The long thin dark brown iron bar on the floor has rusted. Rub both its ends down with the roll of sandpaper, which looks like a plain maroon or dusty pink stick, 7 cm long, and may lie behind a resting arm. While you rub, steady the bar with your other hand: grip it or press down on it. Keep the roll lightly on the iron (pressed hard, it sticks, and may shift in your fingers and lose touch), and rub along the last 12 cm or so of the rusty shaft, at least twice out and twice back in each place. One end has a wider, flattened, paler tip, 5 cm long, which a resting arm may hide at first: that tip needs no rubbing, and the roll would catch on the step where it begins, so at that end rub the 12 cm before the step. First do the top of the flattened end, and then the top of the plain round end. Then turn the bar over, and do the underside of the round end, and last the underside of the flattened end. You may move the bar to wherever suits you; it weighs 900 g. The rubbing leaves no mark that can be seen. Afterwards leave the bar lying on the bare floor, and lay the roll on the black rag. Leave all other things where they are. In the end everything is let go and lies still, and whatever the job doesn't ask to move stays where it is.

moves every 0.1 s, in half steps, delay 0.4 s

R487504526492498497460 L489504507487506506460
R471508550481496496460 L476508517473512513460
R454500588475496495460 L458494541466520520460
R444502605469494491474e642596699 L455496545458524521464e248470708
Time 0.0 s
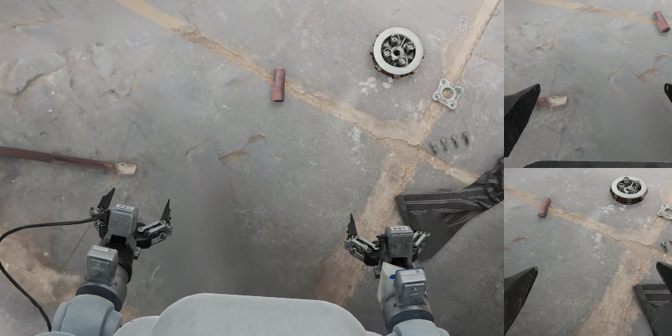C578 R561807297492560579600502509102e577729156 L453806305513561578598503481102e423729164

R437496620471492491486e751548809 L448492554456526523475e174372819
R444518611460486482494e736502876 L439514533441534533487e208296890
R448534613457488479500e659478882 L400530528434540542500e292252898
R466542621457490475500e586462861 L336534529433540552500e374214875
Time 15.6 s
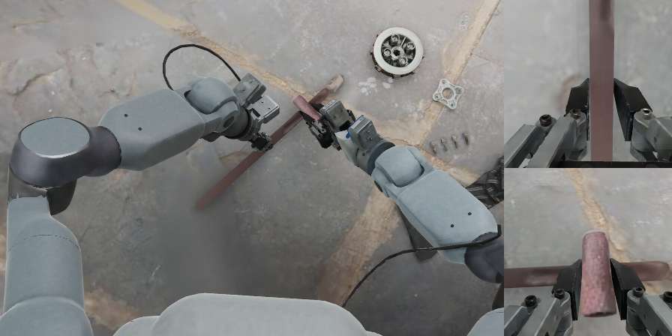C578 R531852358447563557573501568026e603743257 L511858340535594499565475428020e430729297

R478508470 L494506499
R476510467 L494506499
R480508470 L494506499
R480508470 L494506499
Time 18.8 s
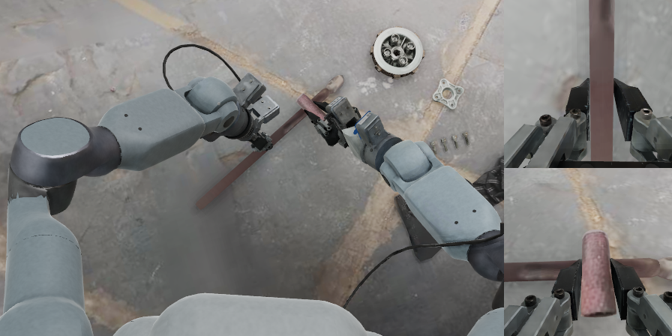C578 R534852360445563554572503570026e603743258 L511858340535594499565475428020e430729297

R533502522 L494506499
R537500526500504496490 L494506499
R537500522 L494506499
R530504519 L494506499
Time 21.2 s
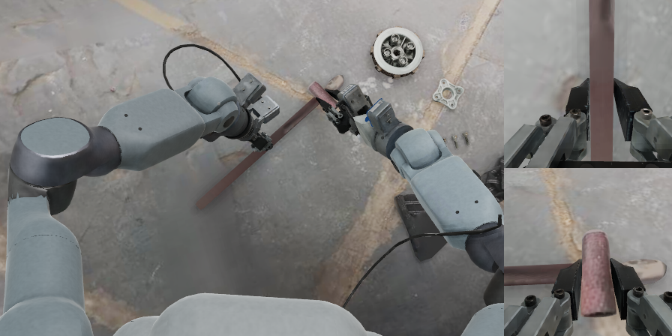C578 R540852366446563556573501568026e600744259 L511858340535594499565475428020e430729297

R483504478 L494506499
R483508478 L494506499
R483510478 L494506499
R483512476 L494506499
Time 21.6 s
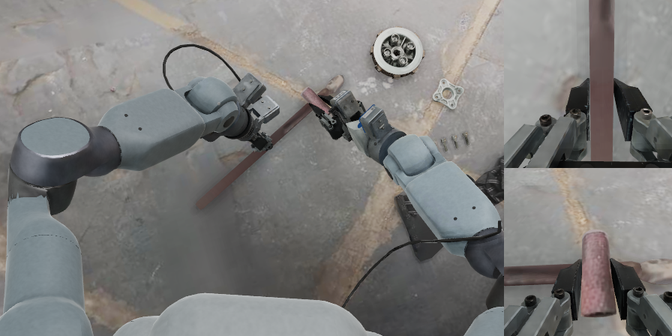C578 R536852363446563556573502569026e601744258 L511858340535594499565475428020e430729297

R479510472 L494506499
R474510467 L494506499
R476510467 L494506499
R478514468 L494506499
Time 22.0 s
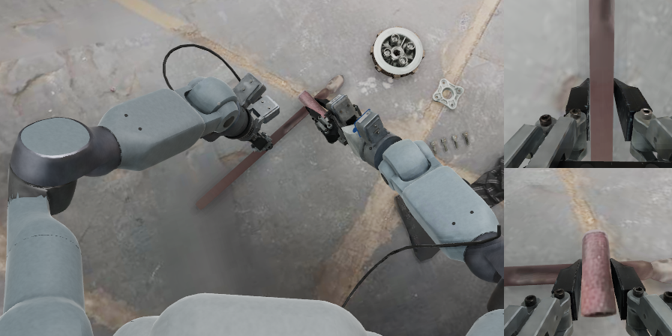C578 R534852361446563556573501568026e602744256 L511858340535594499565475428020e430729297

R481512472 L494506499
R478512468 L494506499
R476512465 L494506499
R478514466 L494506499
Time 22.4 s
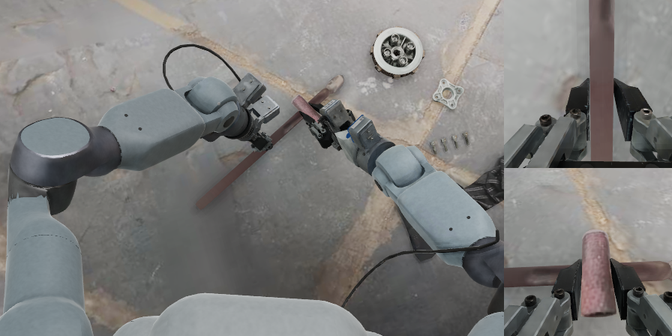C578 R531852359446563556573501568026e602745255 L511858340535594499565475428020e430729297

R478514466 L494506499
R478514464 L494506499
R476514463 L494506499
R476516465 L494506499
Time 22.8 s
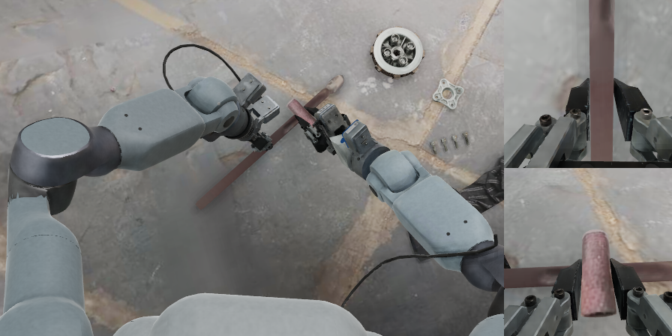C578 R528852356446562557573501568026e602745254 L511858340535594499565475428020e430729297

R476516463 L494506499
R473516461e496510480 L494506499
R473516459e496510480 L494506499
R484516470 L494506499
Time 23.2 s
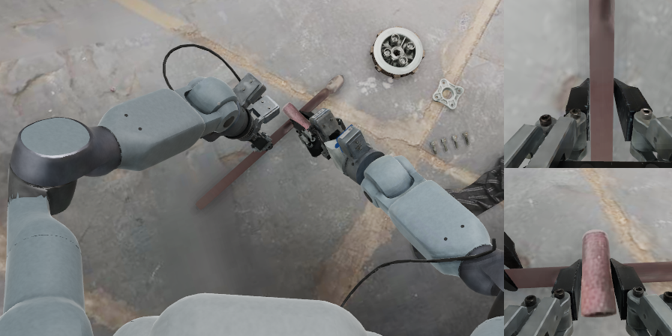C578 R526852354446562557573501568026e602746252 L511858340535594499565475428020e430729297

R496514480 L494506499
R502512486 L494506499
R505510487 L494506499
R511510493 L494506499
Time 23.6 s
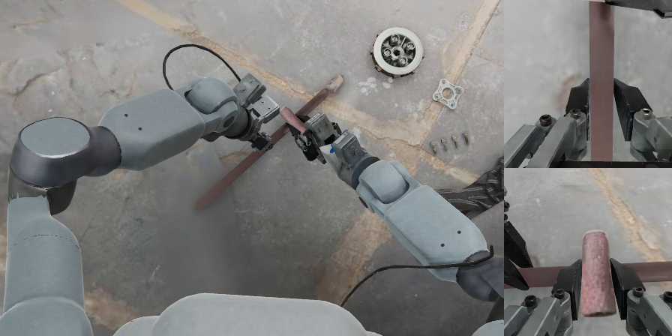C578 R524852352447562557573500568026e602747250 L511858340535594499565475428020e430729297

R516510498 L494506499
R523510505 L494506499
R527510509 L494506499
R532510514 L494506499
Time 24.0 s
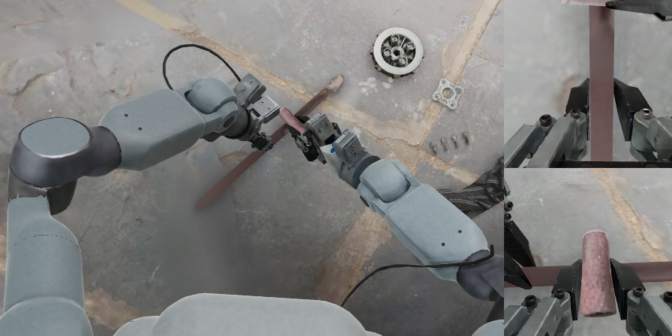C578 R524852352445562556572502569026e602747251 L511858340535594499565475428020e430729297

R536508518500504496490 L494506499
R543506523499506494490 L494506499
R545506525499506494490 L494506499
R545504525501504494490 L494506499
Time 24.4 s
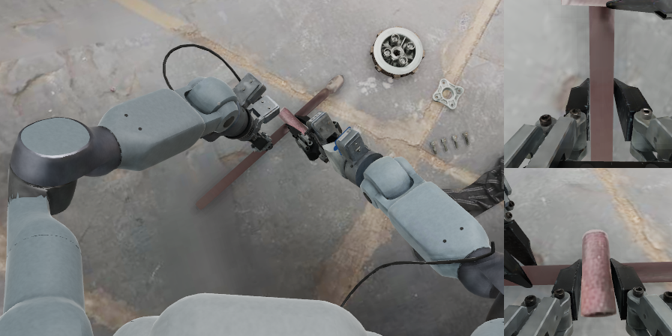C578 R524852352443562554571504570026e601747252 L511858340535594499565475428020e430729297

R541502522 L494506499
R538500520 L494506499
R534504518 L494506499
R532504518 L494506499
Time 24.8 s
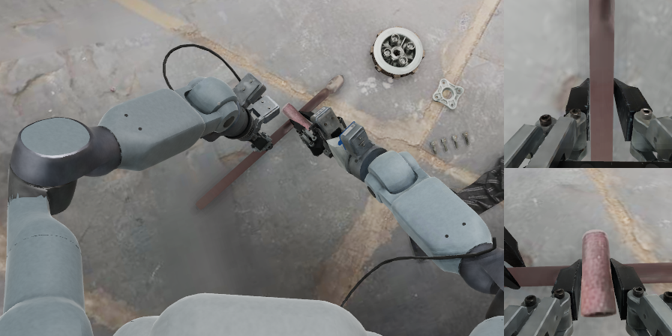C578 R526852355444563554571503570026e601746253 L511858340535594499565475428020e430729297

R530504519 L494506499
R535504522 L494506499
R535504522 L494506499
R535504520 L494506499
